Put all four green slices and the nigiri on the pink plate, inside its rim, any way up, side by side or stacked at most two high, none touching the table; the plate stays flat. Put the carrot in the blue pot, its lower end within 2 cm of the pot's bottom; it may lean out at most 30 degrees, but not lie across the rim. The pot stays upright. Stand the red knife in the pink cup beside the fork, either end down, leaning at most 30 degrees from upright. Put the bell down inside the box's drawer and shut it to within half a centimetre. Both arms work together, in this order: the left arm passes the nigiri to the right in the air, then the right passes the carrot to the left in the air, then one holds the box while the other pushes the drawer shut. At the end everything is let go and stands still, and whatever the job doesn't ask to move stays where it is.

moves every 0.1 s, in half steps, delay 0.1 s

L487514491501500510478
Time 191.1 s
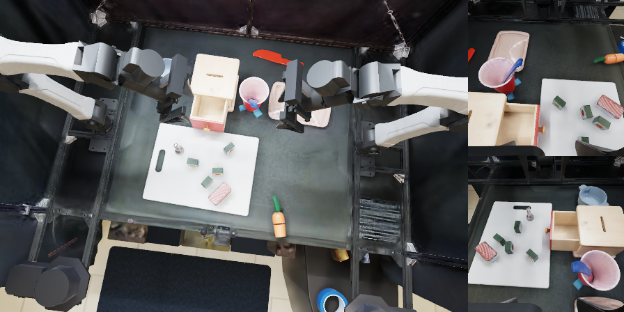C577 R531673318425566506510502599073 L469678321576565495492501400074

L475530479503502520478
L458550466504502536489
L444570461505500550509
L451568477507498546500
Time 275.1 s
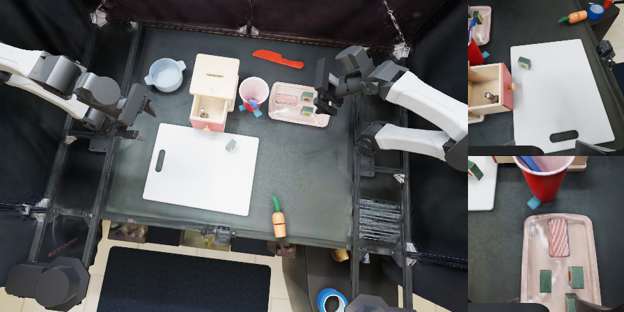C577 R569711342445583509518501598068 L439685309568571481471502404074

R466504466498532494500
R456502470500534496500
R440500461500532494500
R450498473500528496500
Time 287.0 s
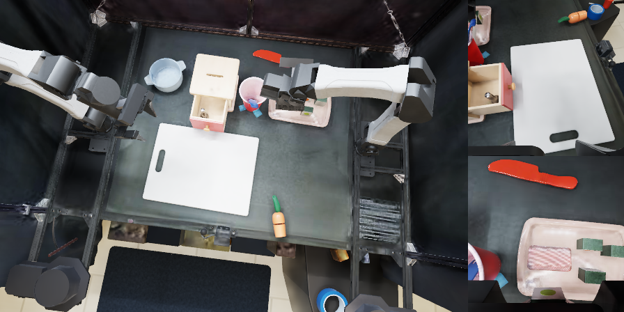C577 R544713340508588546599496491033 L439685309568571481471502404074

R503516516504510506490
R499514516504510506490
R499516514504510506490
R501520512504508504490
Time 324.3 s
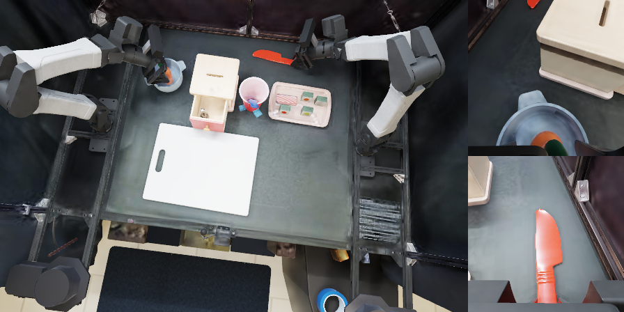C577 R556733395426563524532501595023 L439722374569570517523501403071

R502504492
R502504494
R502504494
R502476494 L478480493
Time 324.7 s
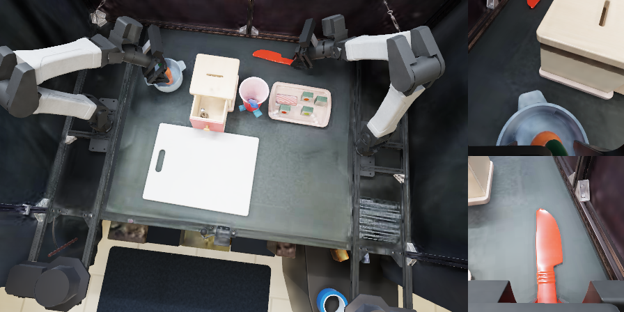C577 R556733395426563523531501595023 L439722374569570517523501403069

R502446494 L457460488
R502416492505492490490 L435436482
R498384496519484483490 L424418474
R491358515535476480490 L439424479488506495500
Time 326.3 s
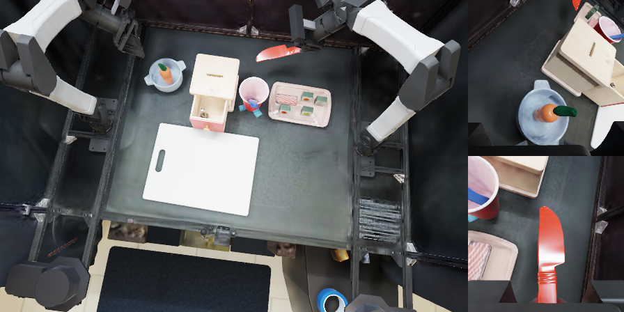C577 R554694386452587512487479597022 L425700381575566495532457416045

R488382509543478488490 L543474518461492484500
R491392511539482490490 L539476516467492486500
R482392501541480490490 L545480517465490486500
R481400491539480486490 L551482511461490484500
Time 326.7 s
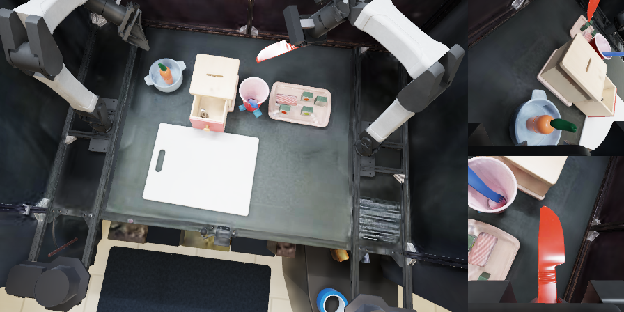C577 R553684383459590516474472592022 L428699384577562488534444424045

R482414495535484490490 L549482511467492486500
R473422483537482490490 L553488511465492484500
R471438476537480488490 L557488509463490484500
R475446485536486492490 L551488511469492484500
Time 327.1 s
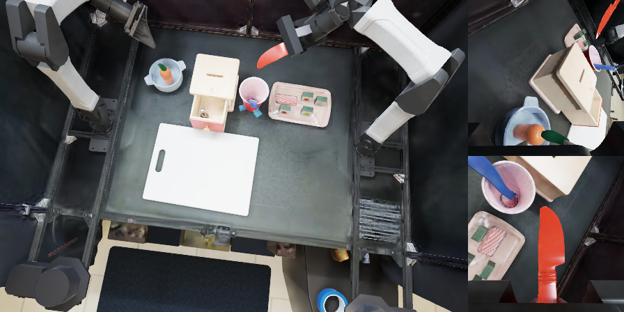C577 R550676376467593519459468585022 L434699385580557481535430437045

R465440476536482494490 L555494511467492484500
R460438474540484496490 L556496507465490482500
R465440486538488500490 L550496507473492483500
R461440482534486500490 L550502499469492484500
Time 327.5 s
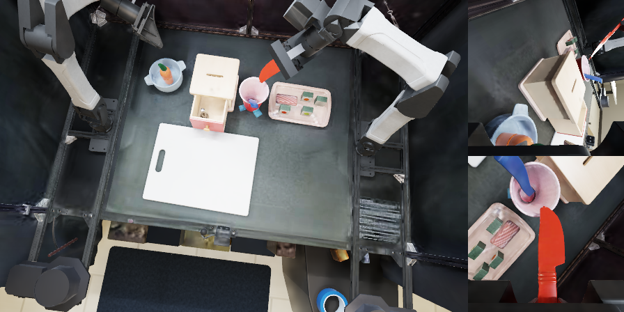C577 R546674366477595523443468576022 L440700385583549475534419453045

R463438486534488502490 L550510491463490482500
R466462496530492504490 L553518483453488483500
R468488500527494509490 L553520481453490483500
R475502511521500513490 L548510491463492484500
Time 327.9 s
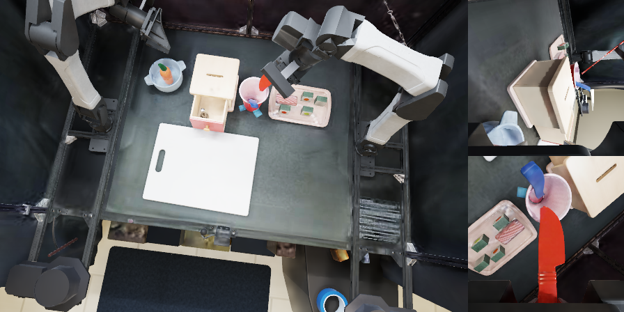C577 R543672360483594530432467566022 L446702383587540472532410470045

R475492519517504519490 L546502497475492485500
R469468526518504529490 L542498500483494485500
R467458524516504531490 L538498498487496487500
R469458522516504531490 L534494500491498488500
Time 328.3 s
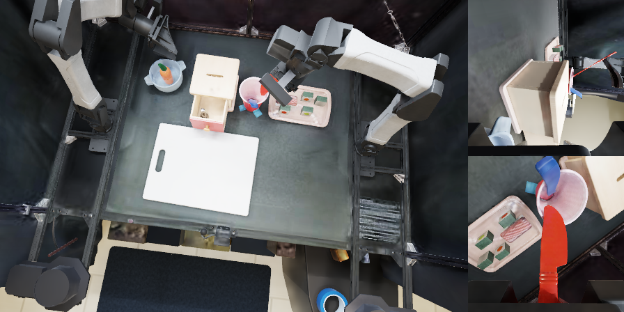C577 R544677359489594531429471564021 L451705380589533470530406486045

R469458522516504531490 L532490502493498488500
R469458522516504531490 L530490500495500490500
R471462520514504529490 L528492496493500490500
R473470516509504524490 L528490496495500490500
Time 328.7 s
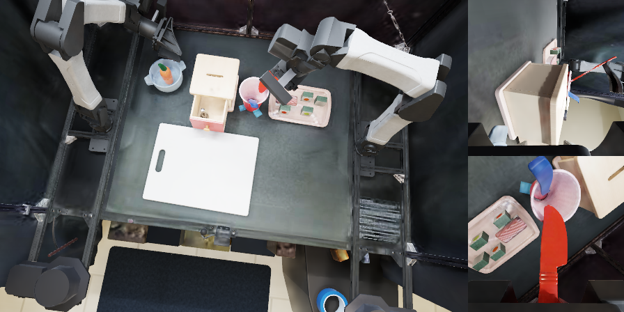C577 R543674360485593534431466564021 L454706380591531471529405490045

R477482513507502518490 L520490497495500490500
R478494509505500510490 L514486499500502492500
R484496505502500506490 L512484501502502492500
R492500502 L510484499502504492500
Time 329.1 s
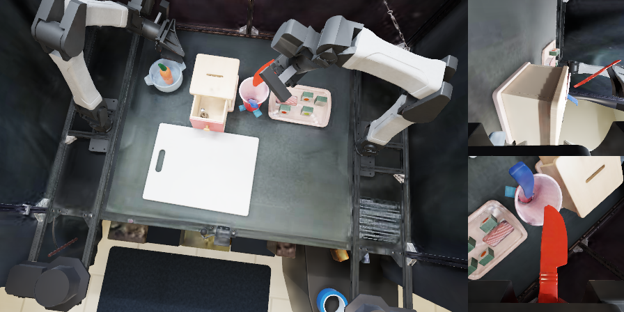C577 R540671361477590538435457563021 L456707380591529471528404493045

L508484500502504492500
L508484498502504492500
L508486500502504494500
L506490500
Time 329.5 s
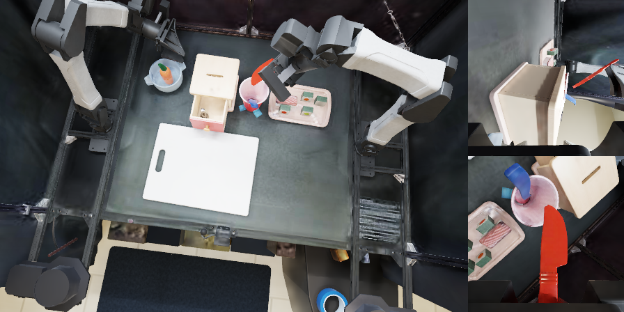C577 R540671361476590538435457563021 L457706380591527470527404493045

L504492502
L502494504
L500496506
L500498504
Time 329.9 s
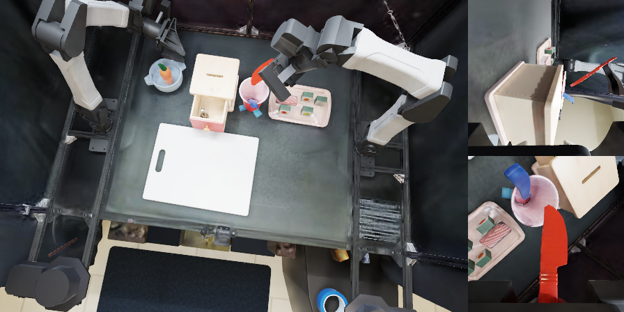C577 R540671361476590538435457563021 L457705379591526469525403493045

hold
hold
hold
hold
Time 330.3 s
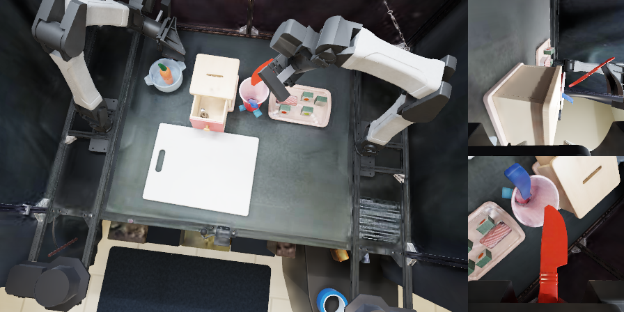C577 R540672361477590538435457563021 L457704380592526469525403492045

hold
hold
hold
hold
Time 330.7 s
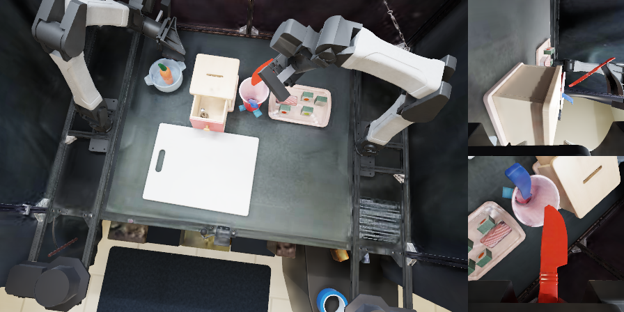C577 R540672361477590538435457563021 L457704380592526469525403492045

R492502500502492492490
R484506503505486486490
R472510508511476475490
R469514510516468469490
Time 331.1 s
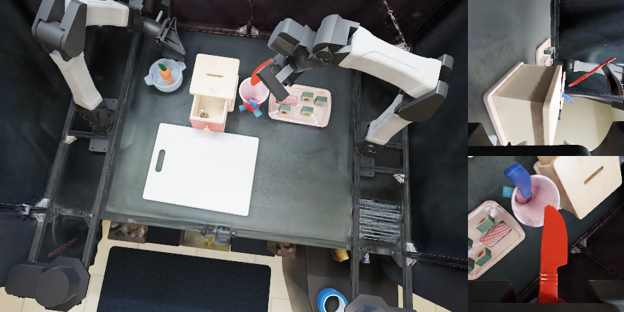C577 R538672362479590538432459561021 L457704380591526469525403493045

R462516508520460463490
R463516510522458463490
R461522510520460459490
R458530508515462455490
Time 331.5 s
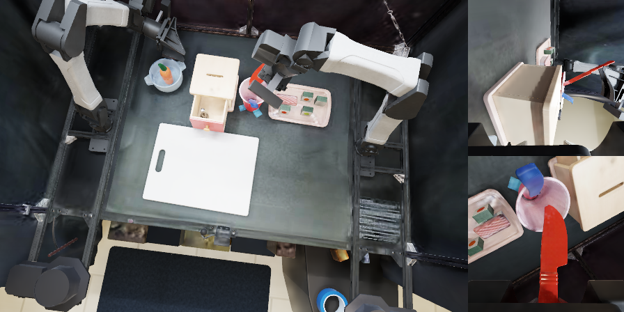C577 R531676363489590541415469543021 L457704380591526469525403492045

R458540506512466455490
R466546502508470458490
R478542499506476464490
R486532501504480472490
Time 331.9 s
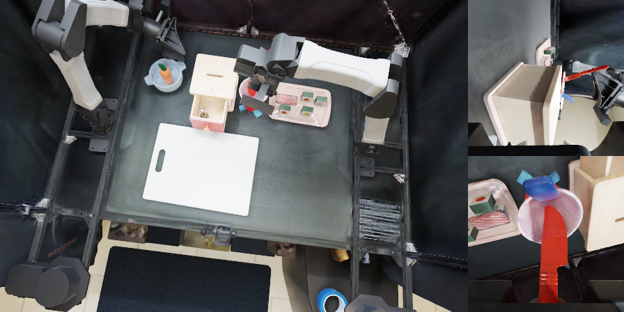C577 R524683363500590543406485531021 L457704380591526469525403492045

R488524501505484480490
R490520501505488484490
R490518499503490488490
R492516498503492490490
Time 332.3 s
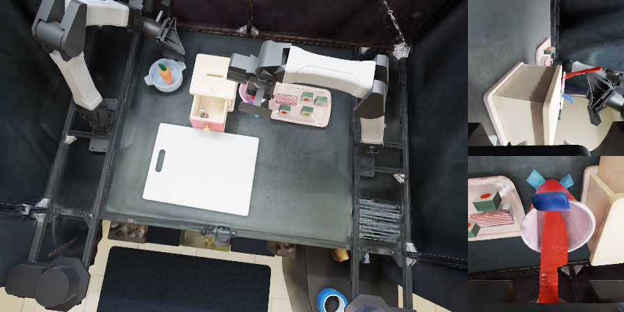C577 R523688363506590544403494525021 L457704380591526469525403492045

R494516498504492492490
R496516500502492492490
R496522500502494492490
R496526498502494492490
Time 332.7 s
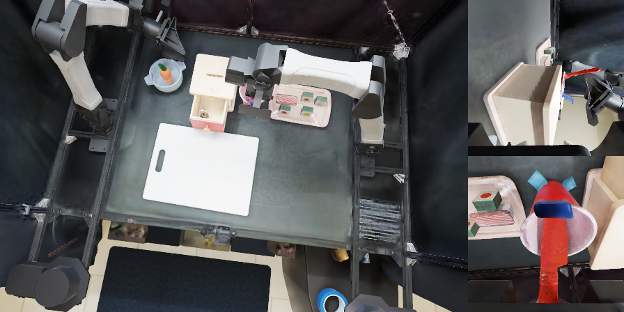C577 R522689363507589544403496523021 L457704380591526469525403492045

R498526498502494494490
R498524498502496494490
R498520498502496494490
R498514500502496496490
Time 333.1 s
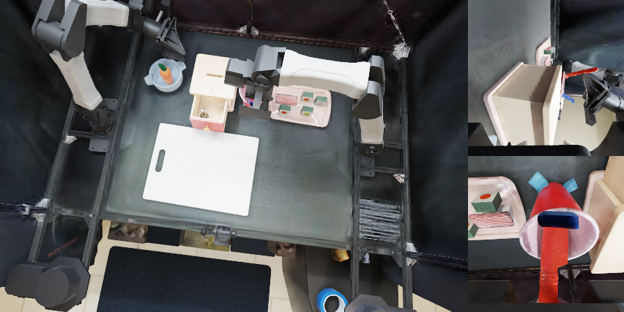C577 R522690363508589545402497522021 L457704380591526469525403492045

R498514500502496496490
R498514500502496496490
R500512498
R500508500
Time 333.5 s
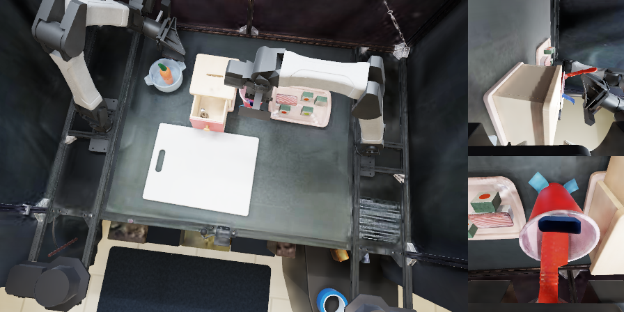C577 R521691363508589545402498521021 L457704380591526469525403492045

R502504500
hold
hold
hold
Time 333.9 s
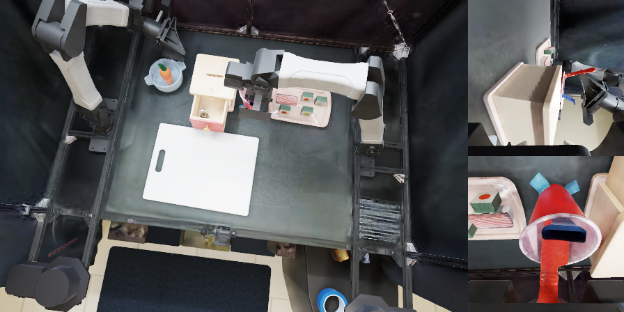C577 R521692363508589545402499520021 L457704380591526469525403492045

hold
R502500500500500498529
R502500500500500498529
R502500500500500498527
R502500500500500498507
hold
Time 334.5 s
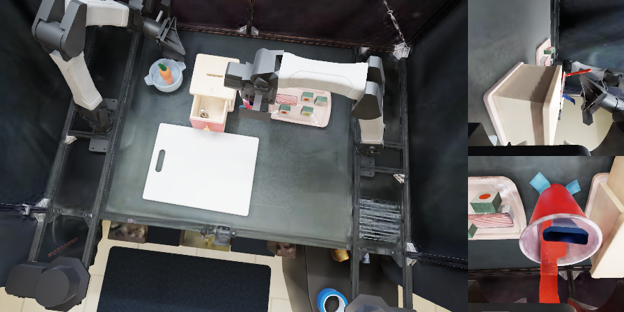C577 R521692363508589546402499520050 L457704380591526469525403492045

hold
hold
hold
R492502472
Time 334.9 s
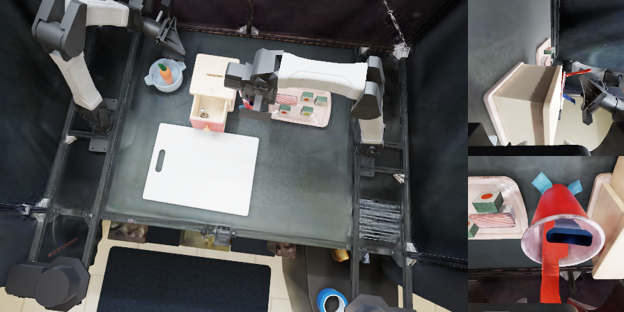C577 R522692363509589545402500520050 L457704380591526469525403492045

R487506445
R487506419500500504500
R493506406500502506500
R501506416502504508500
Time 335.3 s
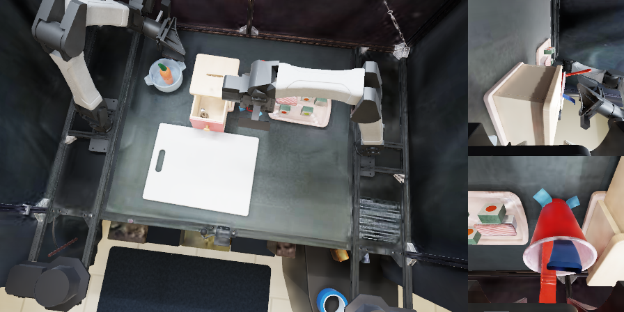C577 R519693354508588546401501516050 L457704380591526469525403492045

R520502421504506508500
R532492424507508512500
R538480422507506518500
R537476412503504522500
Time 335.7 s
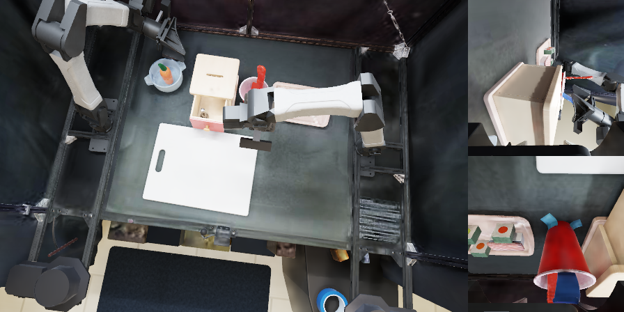C577 R522695341509585551401501516050 L457704380591526469525403492045

R535480404501502524500
R531484410501504524500
R523494407499506522500
R511496409499506522500
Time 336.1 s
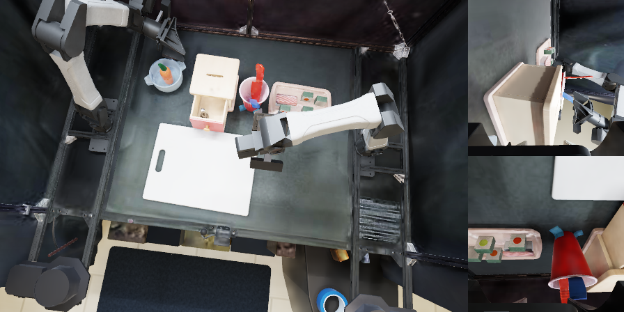C577 R526694327503584554401496512050 L457704380591526469525403492045

R505494416501508522500
R490502424503508520460
R472510427505508518460
R458514434505506518470
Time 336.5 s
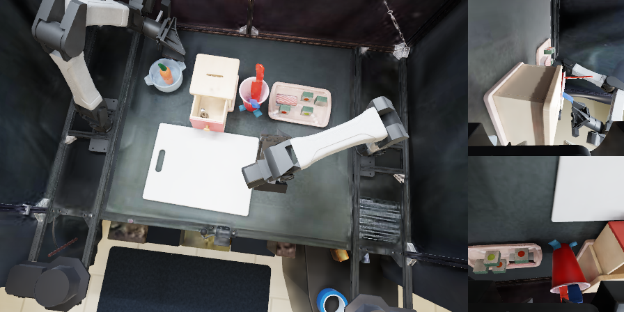C577 R527695313496583556401489510025 L457704380591526469525403492045

R445516443505506518492
R433516454505504518506
R426514460505504518505
R421516478507502518500 L514504493
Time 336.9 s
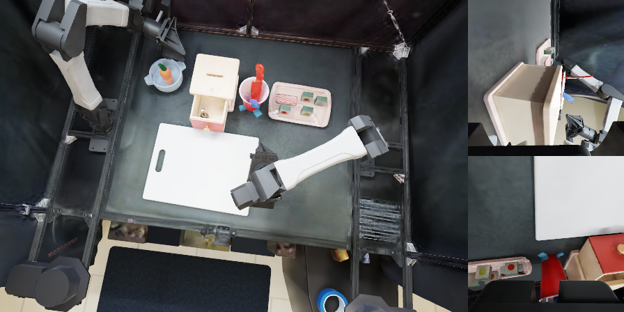C577 R517700303492581558402483510002 L457704380591526469525403492045

R419516491507500516500 L525506489
R420516501507500516500 L535508484
R417514517507498516500 L541502486
R414512533507498514500 L542498494
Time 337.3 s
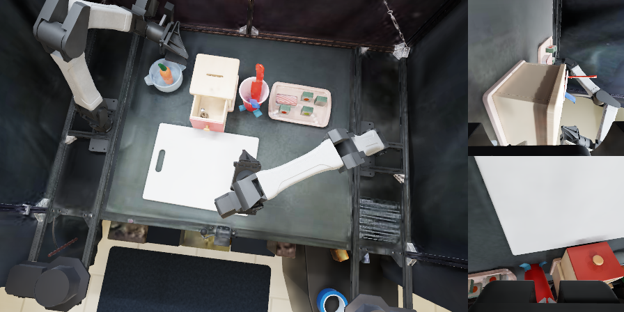C577 R504705300486578562403477507002 L461707376591527468526404494045

R412510545509498514500 L542498498504496498500
R413514551507498516500 L534496500504496498500
R421518551507496514500 L528498500
R430518544507494512500 L522496503
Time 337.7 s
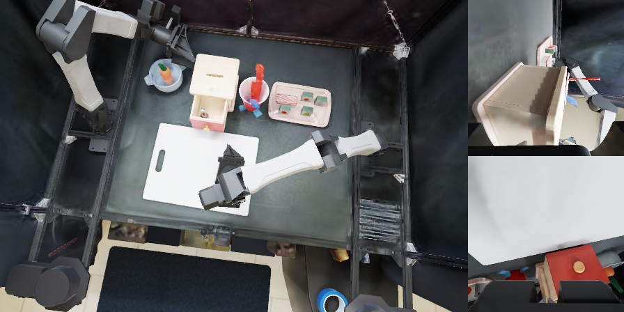C577 R494708306483575564404473506002 L465707375591527468526404492045

R440512533505496512500 L516498501
R452514529503496512500 L510500499
R463514524501498512500 L506502498
R473514524501498510500 L504502498
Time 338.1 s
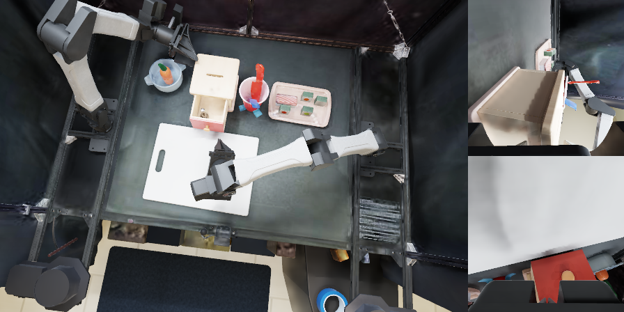C577 R487713311480573566404471504002 L467707376592526470525404491045

R479514523500500508500 L504504496
R481508521501500510500 L504504496
R481502519501500510500 L502502496
R483504519501500510500
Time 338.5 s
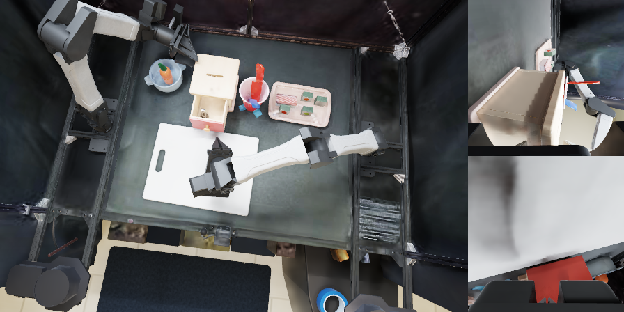C577 R485717314480572567404471502002 L468707376592526470525404492045

R483498519499500510500
R483496519499500510500
R485490515499502510500
R487482511499502510500
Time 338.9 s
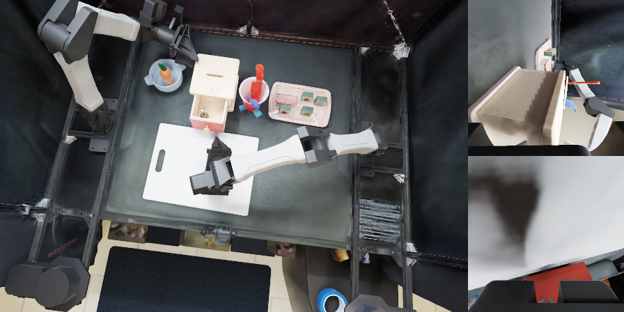C577 R484720316479571567404471502002 L468707376592526470525404492045

R488482507499502510500
R488482507499502510500
R488482507497502510500
R490482507497502510500
R490482507498502508500
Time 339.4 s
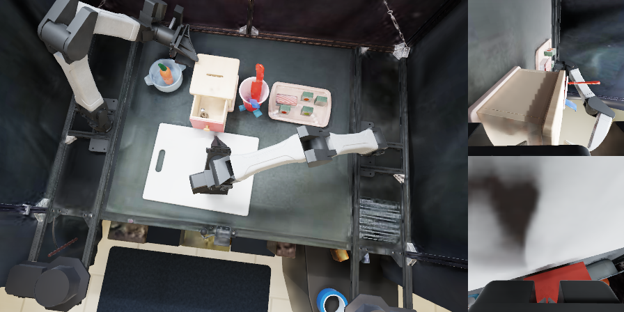C577 R483720316479571567405470502002 L468707375592526470525404492045

R494482504498500506500
R496484502
R496484498
R500484498
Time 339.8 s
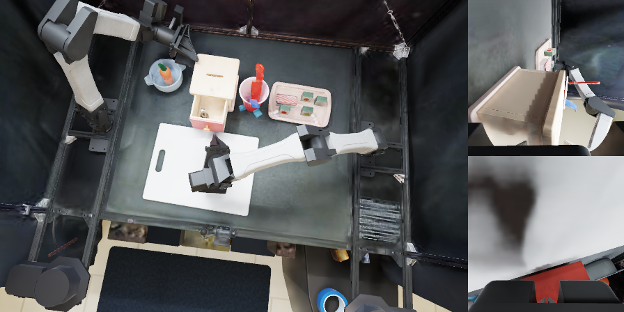C577 R483720317478571567405468502002 L468707375592526470525404492045

R500486500
R502490500
hold
R504506500
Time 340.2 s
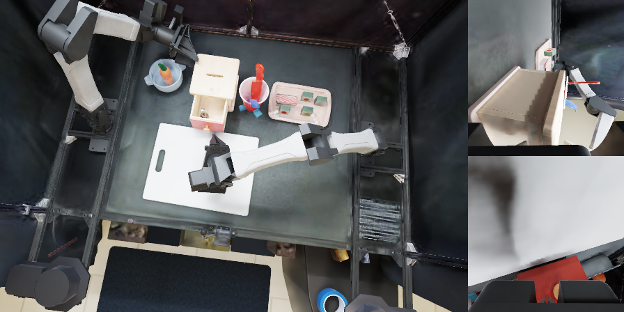C577 R482717317476571566406466502002 L468707375592526470525404492045

R504510500
R502508500
R500504498
R500504498
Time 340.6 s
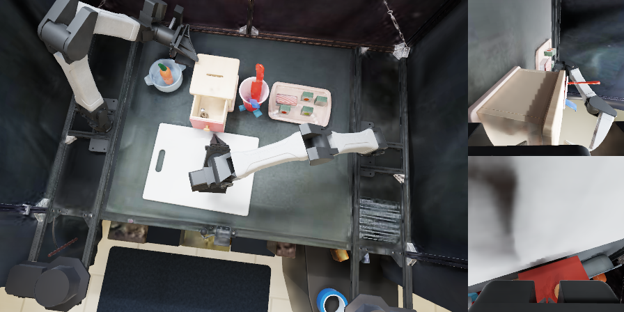C577 R482717317476571566406466502002 L468707375592526470525404492045

R500504498
hold
R500504498
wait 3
L500500500500500500460
L500500500500500500460
L500500500500500500468
R500504500 L500504500500498500488
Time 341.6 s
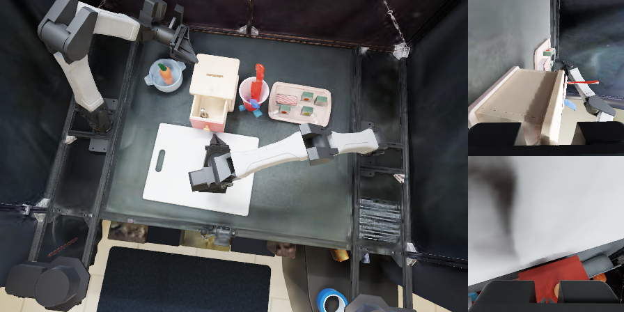C577 R482717317476571566406466502002 L468707375592526470525403492013

R500506500 L498504500500498500488
R500506500 L500504500500500500488
R503498514
R503492526
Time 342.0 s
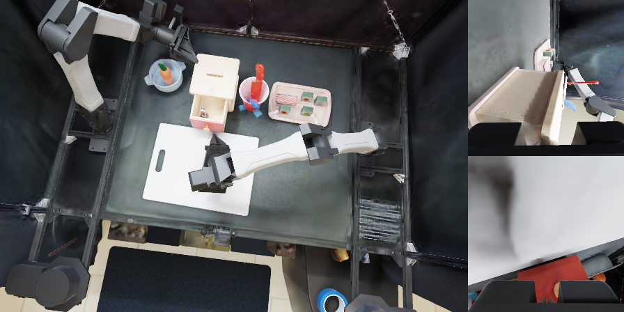C577 R482717317476571566406466502002 L468707376592526470525403492012

R506490540
R507484552
R506476564
R502466570497500510500
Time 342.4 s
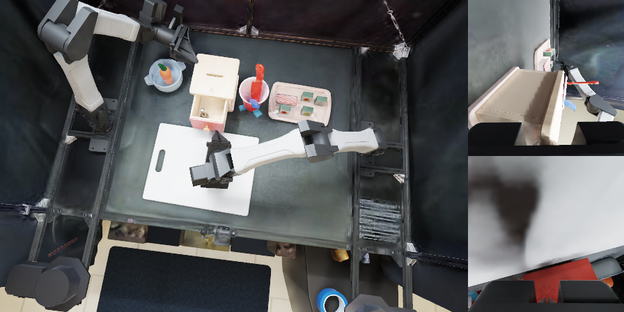C577 R484720322480571567404471502002 L468707376592526470525403492012

R500464574497498512500
R500466578499500512500
R498466564501500510500
R497466556501500510500
